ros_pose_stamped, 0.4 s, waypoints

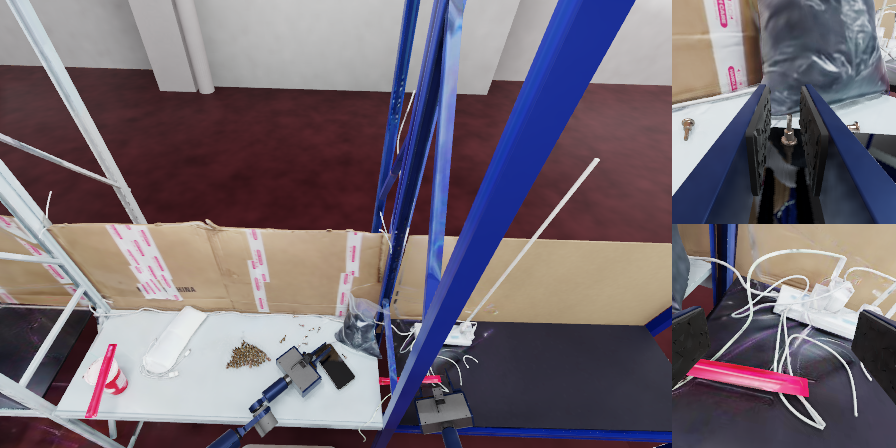R 388 -400 127, 93 -1 -37, 10 -96 27, 86. L 515 -40 46, 69 -72 -9, -72 -69 0, 16. Camera -43 -56 1281, 70 -1 -71, 1 -100 2
right_pose: {position: {x: 0.3884, y: -0.4000, z: 0.1273}, orientation: {x: 0.820, y: 0.119, z: 0.553, w: 0.086}}
right_gripper: {position: 0.0860}
left_pose: {position: {x: 0.5152, y: -0.0404, z: 0.0465}, orientation: {x: 0.679, y: -0.291, z: 0.620, w: 0.265}}
left_gripper: {position: 0.0164}

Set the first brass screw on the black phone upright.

right_pose: {position: {x: 0.3884, y: -0.3999, z: 0.1275}, orientation: {x: 0.820, y: 0.119, z: 0.553, w: 0.087}}
left_pose: {position: {x: 0.5053, y: -0.0485, z: 0.0585}, orientation: {x: 0.760, y: -0.309, z: 0.539, w: 0.191}}
left_gripper: {position: 0.0334}
